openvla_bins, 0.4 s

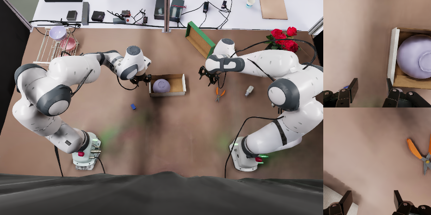R 306 -182 1238, -14 51 85, 73 63 -26, 73. L -132 -159 1198, 3 36 93, 99 -13 2, 52. Camera 1219, -1 -32 -95

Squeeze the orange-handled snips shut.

165 133 132 124 115 103 214 123 132 127 128 137 156 151
